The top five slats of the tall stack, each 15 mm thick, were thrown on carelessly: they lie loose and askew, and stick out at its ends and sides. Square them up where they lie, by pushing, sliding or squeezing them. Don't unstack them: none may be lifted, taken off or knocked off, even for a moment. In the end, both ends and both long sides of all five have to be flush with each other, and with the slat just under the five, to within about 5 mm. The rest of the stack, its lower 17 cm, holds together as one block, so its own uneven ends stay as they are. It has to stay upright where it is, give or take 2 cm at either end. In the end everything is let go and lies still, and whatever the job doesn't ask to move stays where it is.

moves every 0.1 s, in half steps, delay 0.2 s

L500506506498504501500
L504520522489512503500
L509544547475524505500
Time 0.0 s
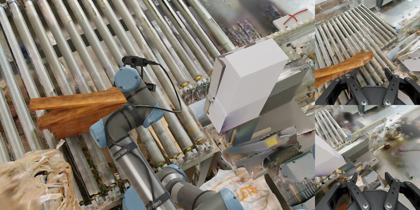C560 R662805422508587548599499484087 L479806450506588546599501485088

L521568571464536508500
L535594587457546510500
L553612595456552514500
L567620591458554517500
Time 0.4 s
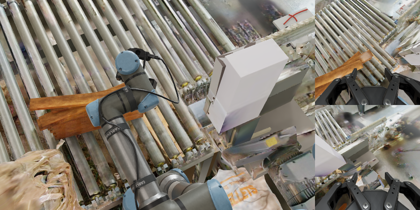C560 R662805422508587548599499484087 L483817461509596528594501466088

L573618578463550518500
L566600559470542516500
L546570536480526511500
L522530517492512506500
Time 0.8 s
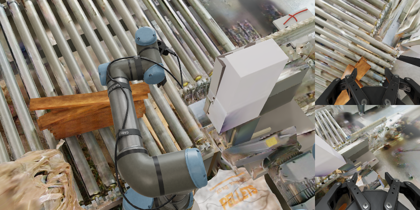C560 R662805422508587548599499484087 L496839476503600499577498437088

L505506504
hold
hold
hold
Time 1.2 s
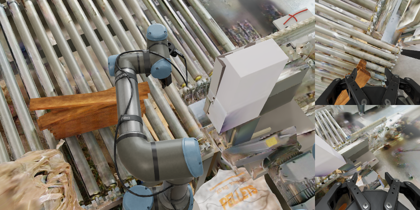C560 R662805422508587548599499484087 L498842477501600497575498434088

L500512500497514503460
L498524499494528507460
L498526499494528507460
L499526498496528507461
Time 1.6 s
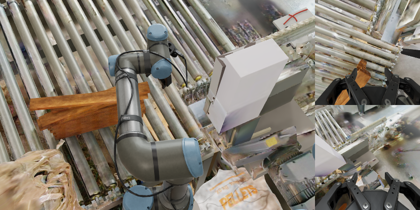C560 R662805422508587548599499484087 L498843477499600496570498429072

L499528498496530507475
L499524498494526507487
L498524499494526507500
L499528498494530507500
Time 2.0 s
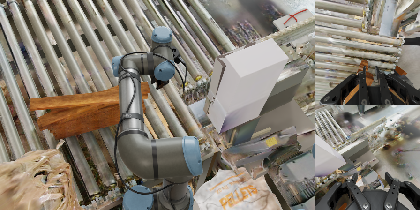C560 R662805422508587548599499484087 L497848477493600493555498417032

L500524500496528507500
L499526498494526507500
L498528499493530508500
L498526499494526507500
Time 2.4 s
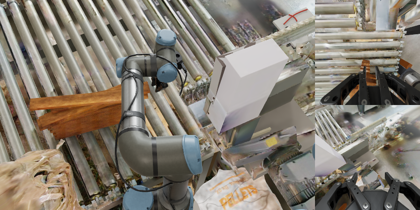C560 R662805422508587548599499484087 L497852477488599492542498409032

L495524496497512503500
L489524495
L491520495
L485510495
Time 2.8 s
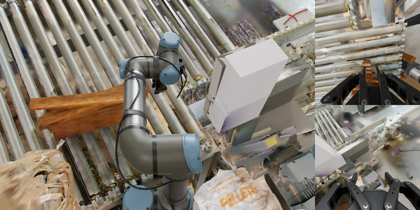C560 R662805422508587548599499484087 L496857476484598491532497405032

L479504494
L469504491
L469500491
L467500492
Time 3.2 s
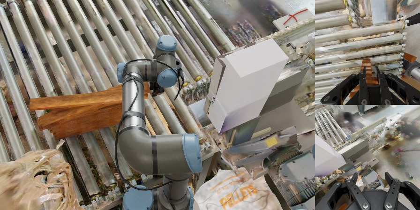C560 R662805422508587548599499484087 L492858474484598491532497405032

L466500496
L471500498
L471500498
L470500497
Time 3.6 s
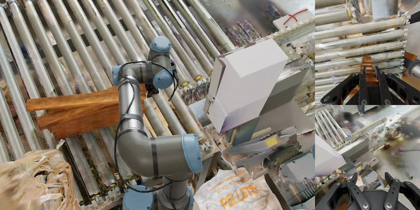C560 R662805422508587548599499484087 L487858474484598491532497405032

L470500497
L470500497
L470500497
L470500497
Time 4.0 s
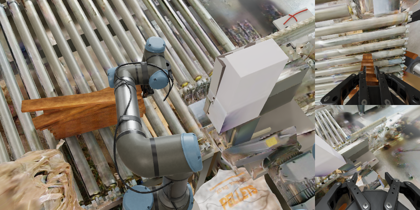C560 R662805422508587548599499484087 L482858473484598491532497405032

L470500495
L470500497
L470500497
L480498498
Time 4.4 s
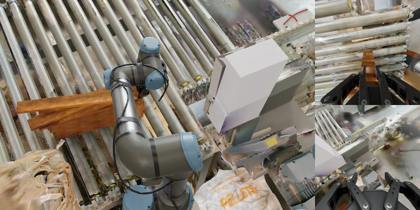C560 R662805422508587548599499484087 L477858473484598491532497405032

L484498497
L492500498
L494500498
L504486501
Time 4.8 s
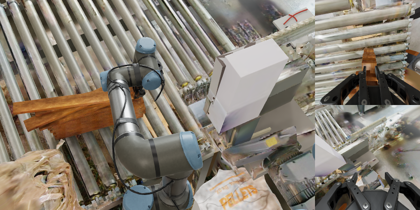C560 R662805422508587548599499484087 L474858472484598491532497405032

L507470504
L508442507
L507426506
L496444501
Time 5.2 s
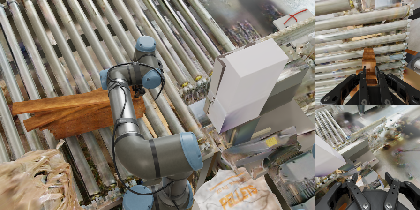C560 R662805422508587548599499484087 L475854473484598491532496405032

L485476494
L474500488
L471500485
L475500486
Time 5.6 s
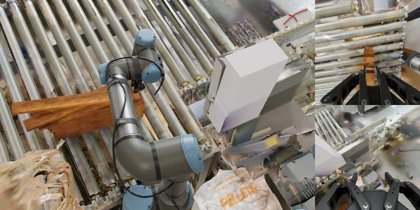C560 R662805422508587548599499484087 L473847472484598491532497405032

L475498486
L473500486
L475500486
L475500486
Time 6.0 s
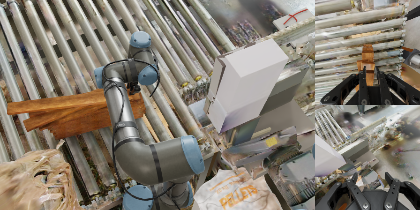C560 R662805422508587548599499484087 L469847469484598491532497405032

L475498486
L475500486
L483500489
L488500492
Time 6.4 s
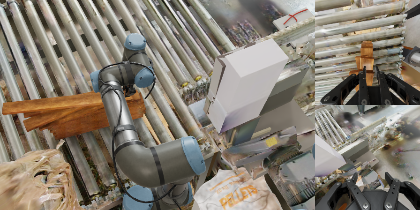C560 R662805422508587548599499484087 L464847467484598491532497405032

L493500496
L496500499
L504492501500500500540
L509484505500500500540
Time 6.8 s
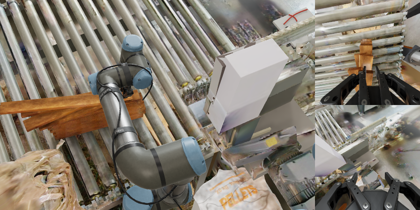C560 R662805422508587548599499484087 L463847466484598491532497405032

L508450509506504487540
L503424509510508474540
L498438506509506476531
L499474504503502490519
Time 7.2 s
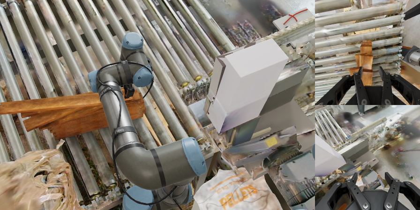C560 R662805422508587548599499484087 L464839467491599494530497405068

L500500500500500500507
hold
hold
hold
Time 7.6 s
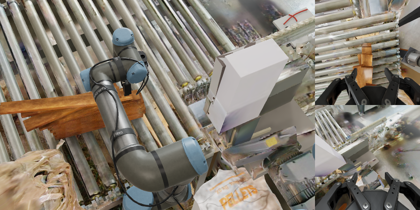C560 R662805422508587548599499484087 L464836467496600496529497404088

hold
L480500503
L427502507499496498500
L356506507499492496500
L290510496499488496500
L253512475501486496500
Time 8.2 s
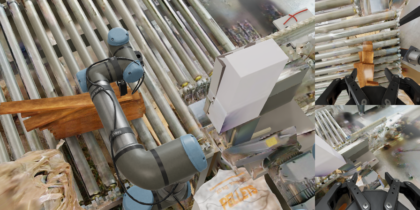C560 R662805422508587548599499484087 L452836468497600495530496405088

L242514448501486496500
L258514428504488495500
L302512422503490497500
L371508443502494499500
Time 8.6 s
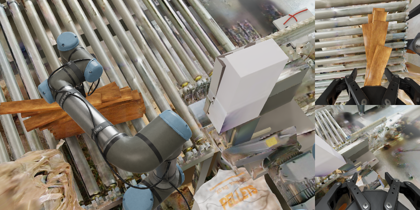C560 R662805422508587548599499484087 L403839458500600497539497408088

L443504473
L485502494
hold
hold
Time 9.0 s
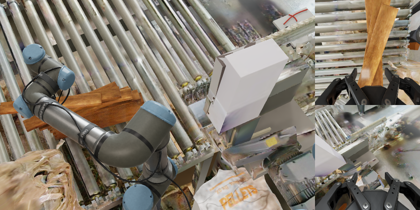C560 R662805422508587548599499484087 L391840453501600497541497409088

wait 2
L499514502500492500500
L500524500500484500500
L500524500500484500500
L501524498500484500500
L500528500500482500500
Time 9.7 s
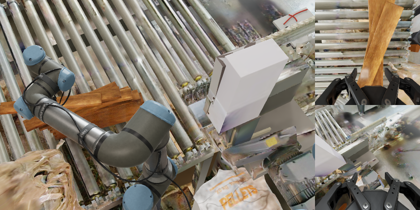C560 R662805422508587548599499484087 L391843453501600497547497412088

L501526498498484499500
L500526500498486499500
L501528498498484499500
L501524498500486500500
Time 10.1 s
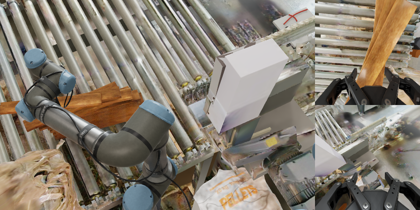C560 R662805422508587548599499484087 L391847453501600497555497417088

L501514498500476500500
L500508500499464502500
L508504500499466502500
L513504500500480500500
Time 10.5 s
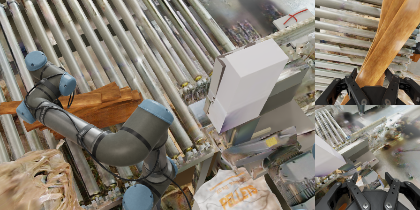C560 R662805422508587548599499484087 L391850453501600497568497426088

L524500503500492500500
L529500507500494500500
L535500508500496500500
L533500508500496500500
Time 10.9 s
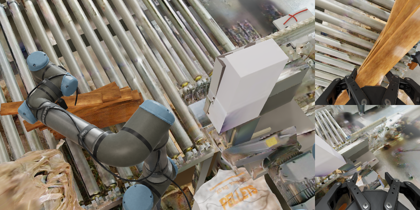C560 R662805422508587548599499484087 L394850453501600497575497433088

L533498508
L535498508500496500500
L533498508
L535500508500494500500
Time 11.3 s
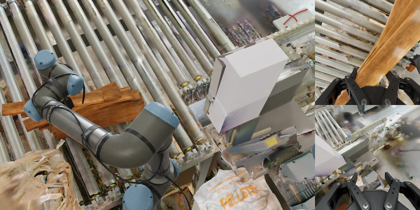C560 R662805422508587548599499484087 L400850455501600497576497435088

L533500508
L535500508500496500500
L533498508500496500500
L535498508
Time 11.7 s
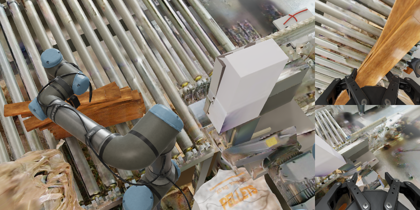C560 R662805422508587548599499484087 L405850456501600497578497437088

L522500504500490500500
L512500501499486502500
L502500494499474502500
L501500490498470501500
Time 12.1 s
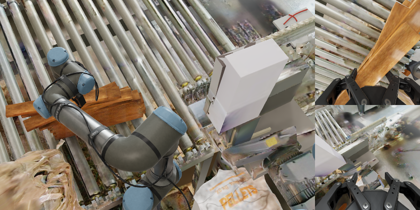C560 R662805422508587548599499484087 L409850457501600498581498442088

L500500485500464500500
L498498485500464500500
L499498489500472500500
L501500496498484499500
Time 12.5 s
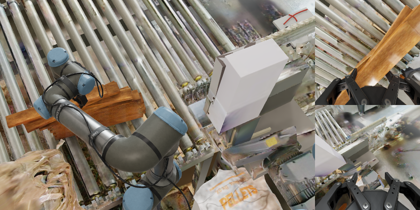C560 R662805422508587548599499484087 L409850455501600498592498460088

L501502498500510500500
L500506500500532500500
L500516500500546500500
L502522499500546500500
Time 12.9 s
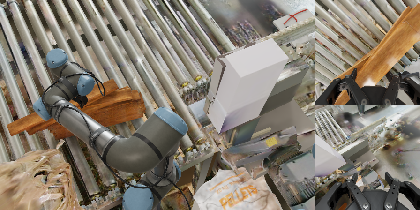C560 R662805422508587548599499484087 L409851455501600497591498458088

L502518499501576498500
L502508499501606496500
L500498500501628496500
L501500498501628496500
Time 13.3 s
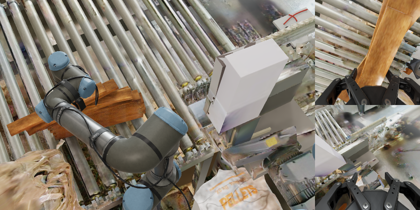C560 R662805422508587548599499484087 L409854455501600497562497422088

L500500500501612498500
L502500501501598498500
L502498501501564498500
L504498501501542498500
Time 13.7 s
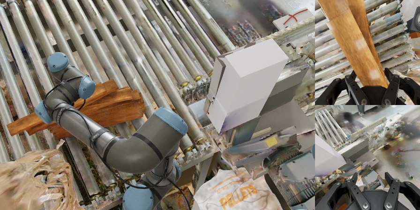C560 R662805422508587548599499484087 L409854455501600497494497400088

L513500504501522498500
L525500507500520500500
L525500507500514500500
L525498507500512500500
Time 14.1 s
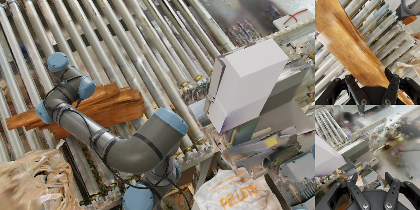C560 R662805422508587548599499484087 L411854456501600497472497404088

L525498507500514500500
L523500507500512500500
L525500505500514500500
L527500508500514500500
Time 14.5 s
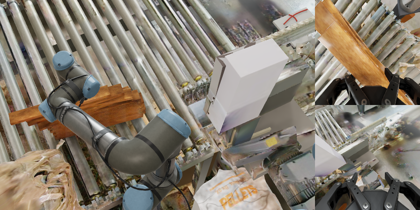C560 R662805422508587548599499484087 L415853457501600497464497407088

L525500507500514500500
L515500505501508498500
L510500501501506498500
L508500500
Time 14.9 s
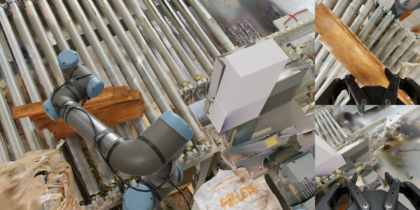C560 R662805422508587548599499484087 L419853458501600497458498409088

L504500499
L502498499499486502500
L504494499499468502500
L502464501499456502500
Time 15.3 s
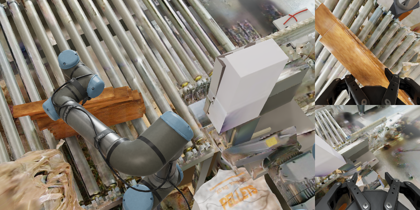C560 R662805422508587548599499484087 L419853458501600497458498409088

L499436502499456502500
L497416503499458502500
L499418504499458502500
L499448502500472500500
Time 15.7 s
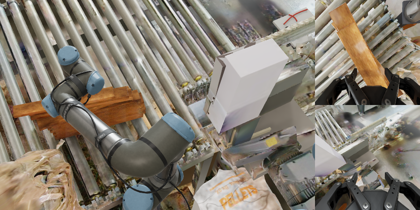C560 R662805422508587548599499484087 L419843459501600497487497401088

L500476500500488500500
hold
hold
hold
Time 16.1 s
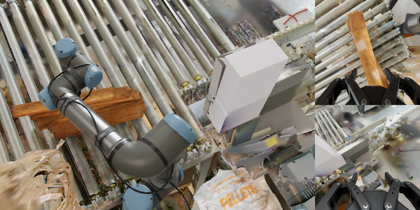C560 R662805422508587548599499484087 L420838459502600497496497400088

hold
L479498500
L425498501506500500500
L347500494513500500500
L278502476518500501500
L237502445520500504500
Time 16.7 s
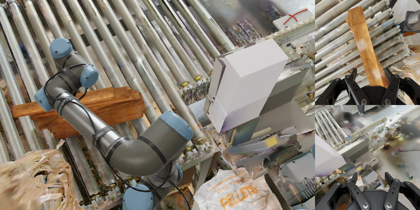C560 R662805422508587548599499484087 L407837459501600501496501400088

L225504414519500506500
L242508392519500508500
L288510391514500508500
L366508418510500507500
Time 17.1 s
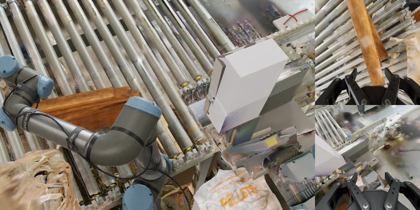C560 R662805422508587548599499484087 L354838442497599514496514401088

L441504461
L486504492
hold
hold
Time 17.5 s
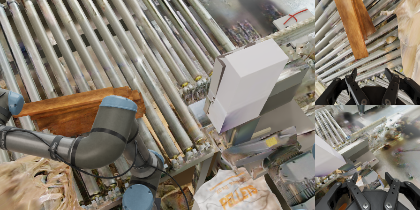C560 R662805422508587548599499484087 L342838435495598518495517402088

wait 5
L500510506492492498460
L503520511487484494460
L502522513485482494460
L502520513487482494461
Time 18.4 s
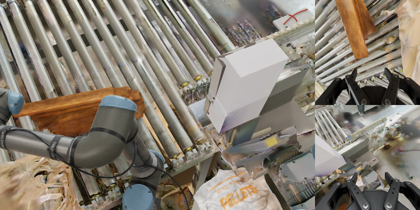C560 R662805422508587548599499484087 L342841436496599514500514401071

L500522513485482495476
L500520513487484496487
L500522513487484496500
L502522513487482494500
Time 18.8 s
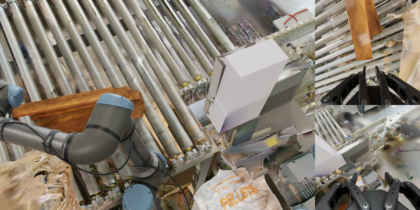C560 R662805422508587548599499484087 L342845438498600504512504401032

L503520511487482494500
L508520509492490498500
L512522510
L510518507
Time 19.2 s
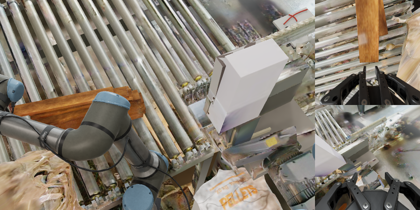C560 R662805422508587548599499484087 L343848440501600497521497402032

L515504505
L522500504
L531498507
L531498507
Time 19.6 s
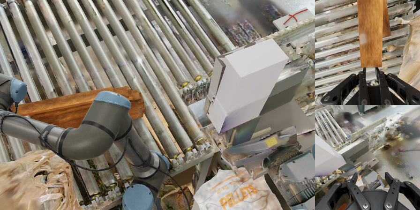C560 R662805422508587548599499484087 L346851442501600497521497402032

L526496504
L526496504
L528496504
L525496505
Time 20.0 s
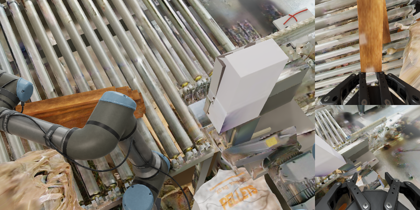C560 R662805422508587548599499484087 L351851443501600497521497402032

L525496505
L527498506
L526498504
L524496503
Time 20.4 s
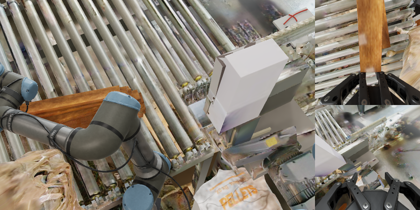C560 R662805422508587548599499484087 L356851444501600497521497402032

L528496504
L525496505
L525498505
L526496504500496500500
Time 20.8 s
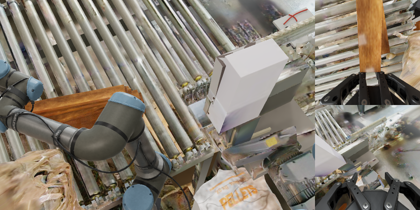C560 R662805422508587548599499484087 L361851445501600497521497402032

L530496505
L524496505
L518498503
L510498501
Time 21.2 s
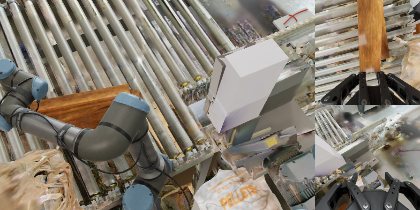C560 R662805422508587548599499484087 L365851446501600497523497403032

L504498499
L498506493504498487500
L493516488506498473500
L492524483507498471500
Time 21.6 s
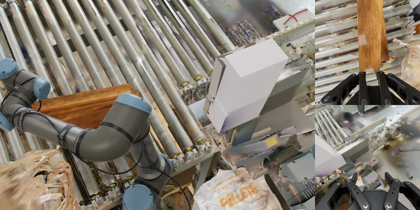C560 R662805422508587548599499484087 L366851446503600497523497403032

L498528485506500481500
L501520490503500490500
L501520490503500490500
L501520490501498488500
